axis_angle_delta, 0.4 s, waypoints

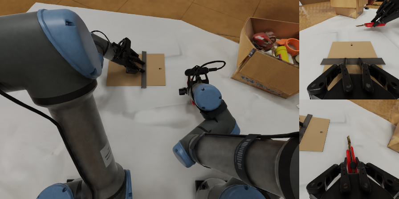R 457 -200 48, 56 -10 -82, 5 -99 15, 32. L 599 38 20, 1 -77 -64, -100 -1 0, 44. Camera 73 -1 745, 42 0 -91, 1 -100 0

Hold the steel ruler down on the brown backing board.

right position: -0.1 0.0 -1.5; rotation: -0.88 0.27 0.39 0.2; gripper: 0.0
left position: -0.1 0.2 1.7; rotation: 0.58 0.79 -0.19 0.4; gripper: 4.9
